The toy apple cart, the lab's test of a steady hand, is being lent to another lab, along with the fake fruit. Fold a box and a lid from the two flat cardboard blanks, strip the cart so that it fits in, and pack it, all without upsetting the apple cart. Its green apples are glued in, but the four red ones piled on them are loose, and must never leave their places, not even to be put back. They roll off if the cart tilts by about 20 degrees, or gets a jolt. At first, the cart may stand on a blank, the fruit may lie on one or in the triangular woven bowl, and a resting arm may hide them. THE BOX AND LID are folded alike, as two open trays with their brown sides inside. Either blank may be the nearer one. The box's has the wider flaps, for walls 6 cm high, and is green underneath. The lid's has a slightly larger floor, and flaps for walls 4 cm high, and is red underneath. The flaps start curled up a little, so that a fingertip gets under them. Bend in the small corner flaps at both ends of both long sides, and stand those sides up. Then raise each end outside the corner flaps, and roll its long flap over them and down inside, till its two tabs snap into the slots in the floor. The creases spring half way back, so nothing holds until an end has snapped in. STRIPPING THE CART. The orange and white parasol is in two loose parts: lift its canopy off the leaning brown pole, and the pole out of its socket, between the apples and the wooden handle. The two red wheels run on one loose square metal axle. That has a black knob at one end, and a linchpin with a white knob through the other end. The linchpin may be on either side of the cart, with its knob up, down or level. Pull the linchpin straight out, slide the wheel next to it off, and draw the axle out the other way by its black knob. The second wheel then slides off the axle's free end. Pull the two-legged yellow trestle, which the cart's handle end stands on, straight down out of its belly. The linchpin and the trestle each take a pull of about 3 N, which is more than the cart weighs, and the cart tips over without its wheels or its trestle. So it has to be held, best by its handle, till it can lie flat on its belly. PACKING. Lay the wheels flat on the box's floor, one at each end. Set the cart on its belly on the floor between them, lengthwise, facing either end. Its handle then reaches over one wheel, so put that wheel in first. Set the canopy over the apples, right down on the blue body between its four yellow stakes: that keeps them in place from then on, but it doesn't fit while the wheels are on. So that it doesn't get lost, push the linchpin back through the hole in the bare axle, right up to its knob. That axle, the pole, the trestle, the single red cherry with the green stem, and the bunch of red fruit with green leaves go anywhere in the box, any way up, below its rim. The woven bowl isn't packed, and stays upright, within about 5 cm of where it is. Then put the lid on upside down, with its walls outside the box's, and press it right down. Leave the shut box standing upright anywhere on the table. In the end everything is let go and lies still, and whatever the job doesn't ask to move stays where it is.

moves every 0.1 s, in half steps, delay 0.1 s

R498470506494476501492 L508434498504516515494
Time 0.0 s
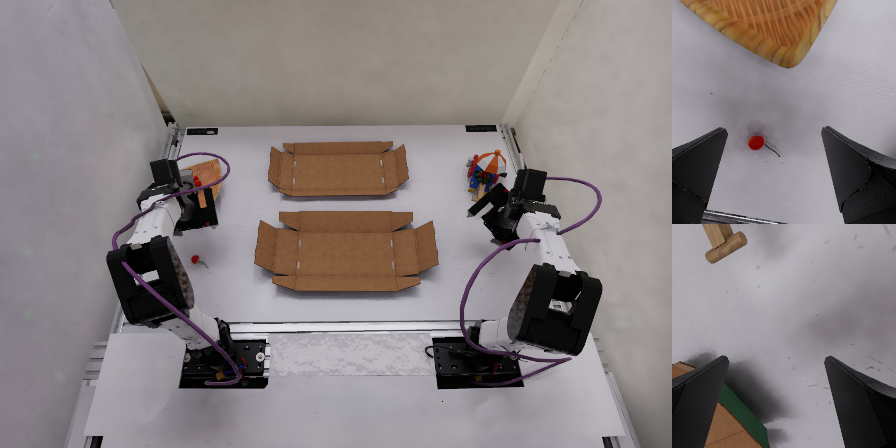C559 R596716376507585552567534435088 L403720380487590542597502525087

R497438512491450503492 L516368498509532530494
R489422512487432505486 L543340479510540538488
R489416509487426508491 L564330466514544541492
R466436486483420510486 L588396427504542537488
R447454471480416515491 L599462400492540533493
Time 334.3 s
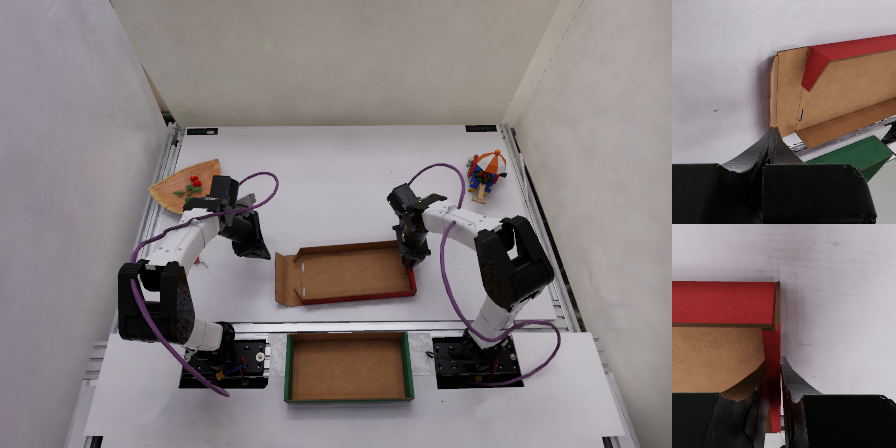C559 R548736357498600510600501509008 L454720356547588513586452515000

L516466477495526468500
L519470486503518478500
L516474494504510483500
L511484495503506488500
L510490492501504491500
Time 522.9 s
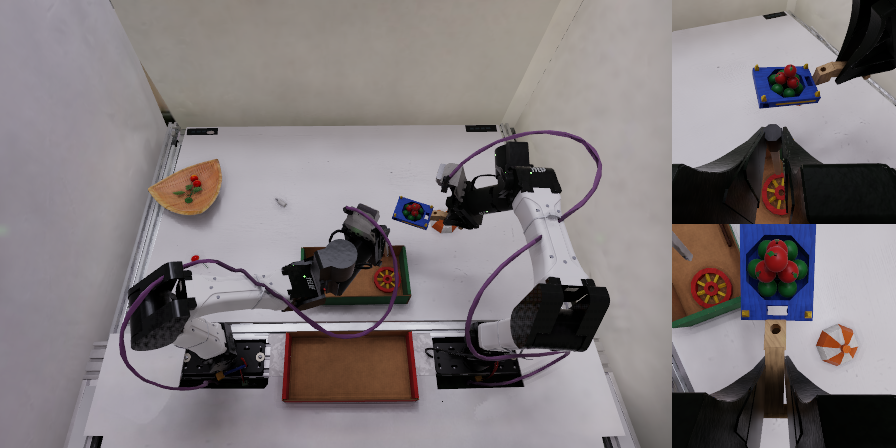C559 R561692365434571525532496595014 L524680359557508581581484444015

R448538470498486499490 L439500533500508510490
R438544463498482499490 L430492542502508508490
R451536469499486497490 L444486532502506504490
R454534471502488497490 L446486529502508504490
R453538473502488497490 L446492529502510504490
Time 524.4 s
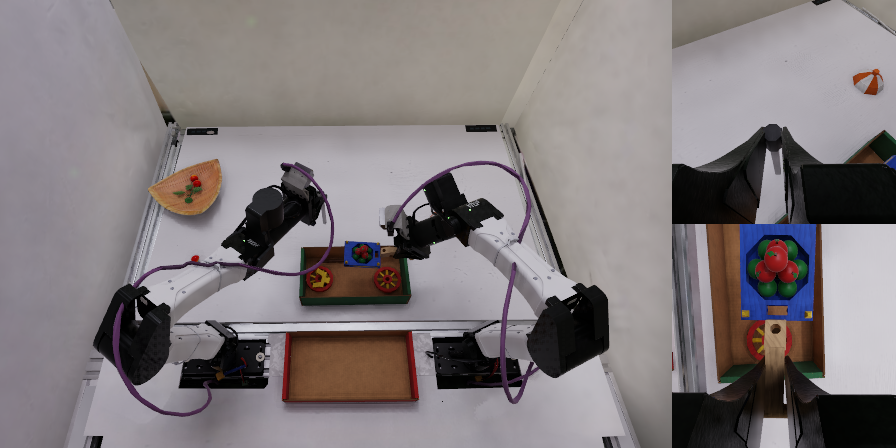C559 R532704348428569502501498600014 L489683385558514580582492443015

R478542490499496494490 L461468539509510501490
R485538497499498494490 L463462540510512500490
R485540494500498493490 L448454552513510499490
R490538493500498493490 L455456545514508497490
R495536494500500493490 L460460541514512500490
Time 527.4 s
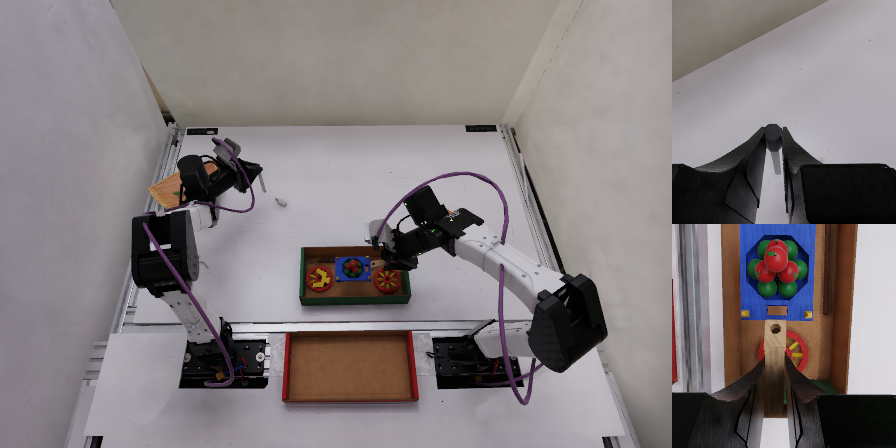C559 R528710345431572497497501600014 L447700418566510574575501434015

L496498499
L496496499
L497498498
L495502497496502499490
L496508495494502498490
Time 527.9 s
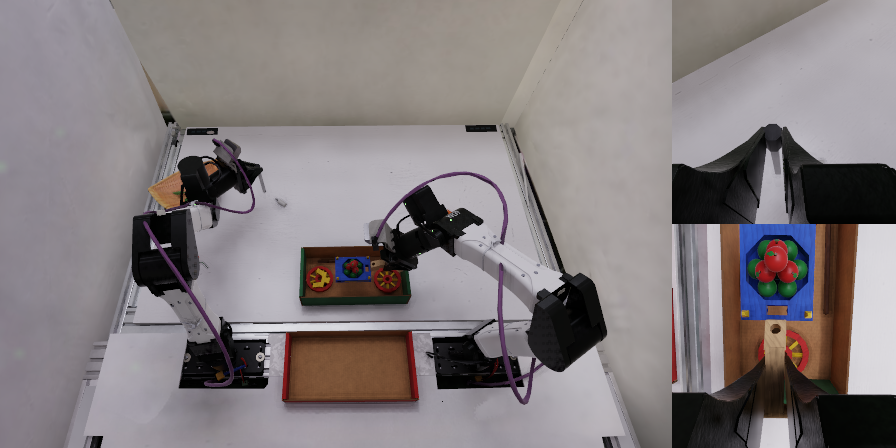C559 R528711345431573497497501600014 L447700418566510574575501433015

L496506495494502498490
L496506495494500498490
L496506495494500498490
L496506495494500498490
L495506497494500498490
L495506497494500498490
L495506497494500498490
L498506496494500498490
L495506497494500498490
L497504498
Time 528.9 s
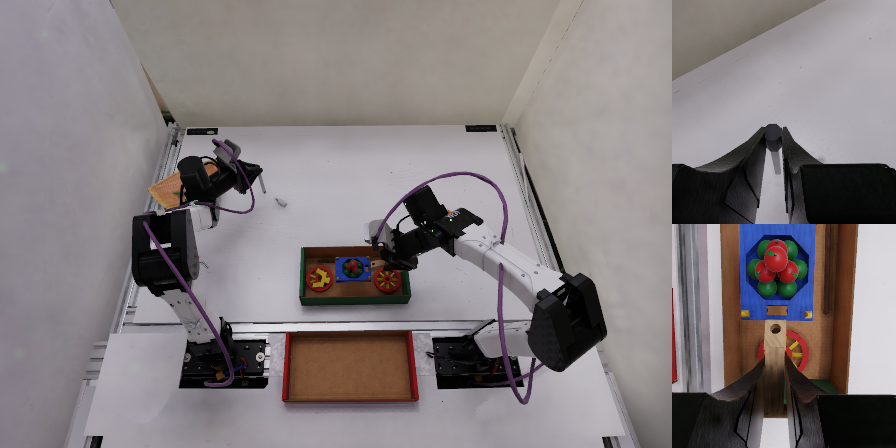C559 R528711345431573497497501600014 L446701418566511574575500433015

L497502498
hold
hold
hold
hold
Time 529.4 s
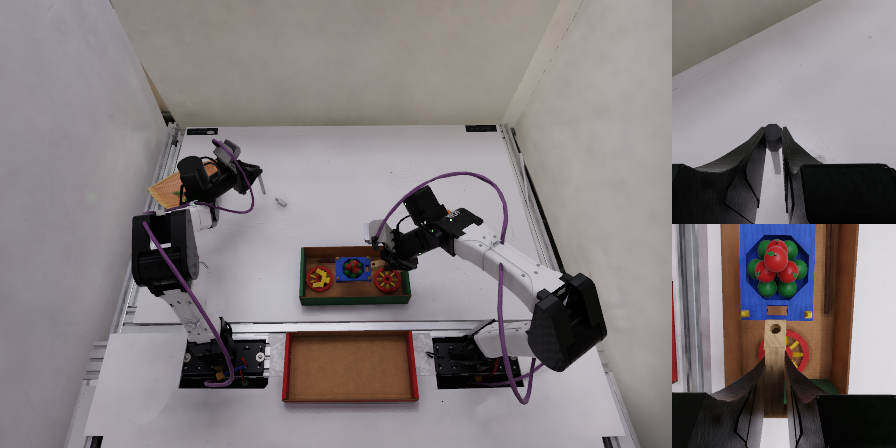C559 R528711345431573497497501600014 L446702418566511574575499433015

hold
L500496500
L502494501
L502494501
L501494503
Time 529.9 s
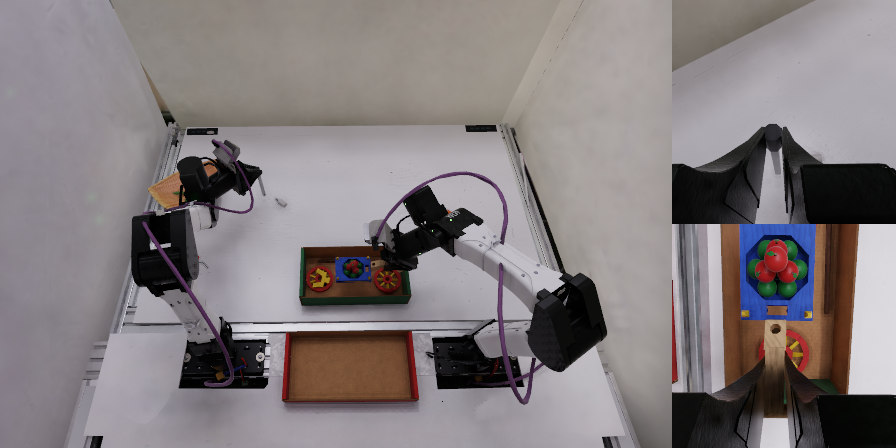C559 R528711345431573497497501600014 L446702417566512574574498433015

R497504505503500502490 L501494503
R494510508505500503490 L501494503
R494524508505500503490 L501494503
R494540508 L499494502
R498560503 L501494503
R498566503 L501492503
R496554507 L501494503
R493544510507500504490 L501494503
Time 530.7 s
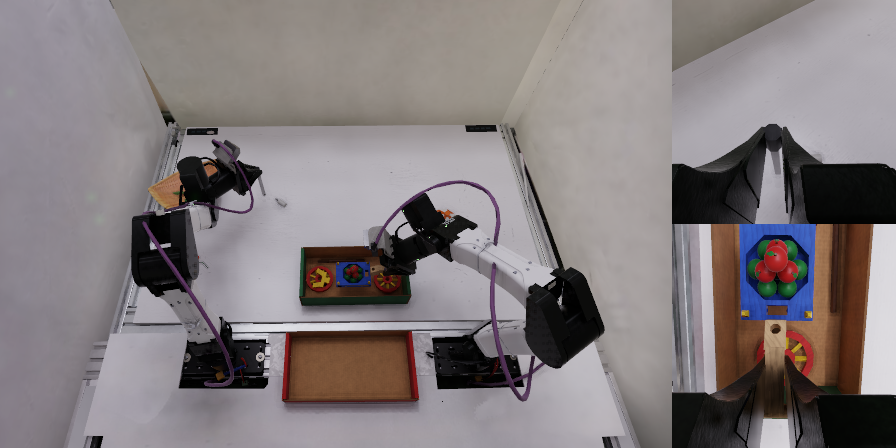C559 R528720344432573496497502600014 L446702417566512574574498433015

R492534512507500504490 L501494503
R493532510507500504490 L499494502
R496526507505500503490 L501494503
R497524505 L501494503
R498522503 L501494503
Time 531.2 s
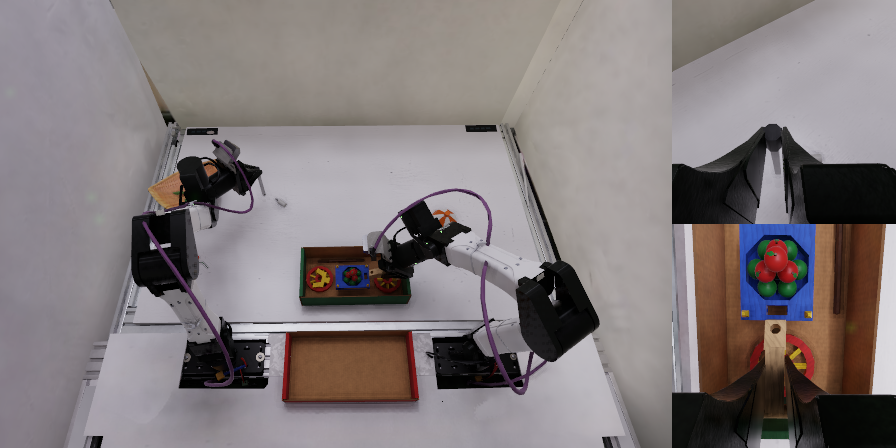C559 R528724345431573497497501600014 L446702417566512574574498433015

R498522503 L501494503
R499518502 L499494502
R499514502 L501494503
R499510502 L499494502
R500510500 L499494502
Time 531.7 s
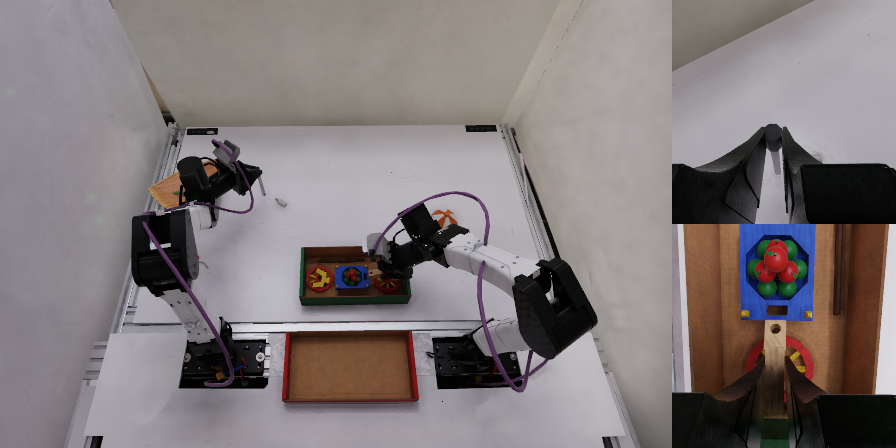C559 R527726346431572498497500600014 L446702417566512574574498433015

R503512492499500502490 L499494502
R506514487496500499490 L501494503
R505512489 L501494503
R502506494 L499494502
R502506494 L501494503
